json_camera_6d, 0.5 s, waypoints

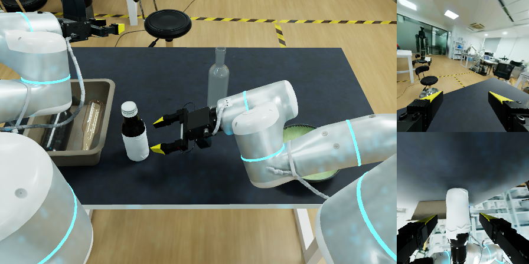R -124 13 928, -91 27 31, 0 75 -66, 81. L -251 -314 975, 62 -34 71, 79 33 -52, 82. Camera 789, 1 -66 -75
{"right": {"position": [-0.124, 0.013, 0.928], "rotation": [0.408, 0.599, 0.689, 0.004, 0.754, -0.657], "gripper": 0.081}, "left": {"position": [-0.251, -0.314, 0.975], "rotation": [0.059, -0.878, -0.474, 0.785, 0.335, -0.521], "gripper": 0.082}}

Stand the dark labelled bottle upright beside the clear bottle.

{"right": {"position": [-0.187, 0.016, 0.931], "rotation": [0.410, 0.597, 0.689, 0.003, 0.755, -0.656], "gripper": 0.082}, "left": {"position": [-0.251, -0.314, 0.975], "rotation": [0.059, -0.878, -0.474, 0.785, 0.335, -0.521], "gripper": 0.082}}
